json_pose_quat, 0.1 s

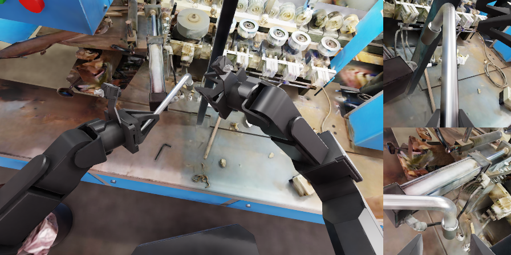R 529 -35 373, 73 54 -42, 67 -69 26, 37. L 472 95 336, 47 -83 -31, -71 -56 43, 14. Camera 230 88 766, 42 -16 -89, -18 -98 9
{"right": {"position": [0.529, -0.035, 0.373], "rotation": [0.093, -0.751, -0.380, -0.531], "gripper": 0.037}, "left": {"position": [0.472, 0.095, 0.336], "rotation": [0.404, 0.776, -0.236, 0.424], "gripper": 0.014}}

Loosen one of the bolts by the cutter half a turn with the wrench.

{"right": {"position": [0.548, -0.027, 0.357], "rotation": [0.096, -0.747, -0.382, -0.536], "gripper": 0.038}, "left": {"rotation": [0.404, 0.776, -0.236, 0.423], "gripper": 0.000}}
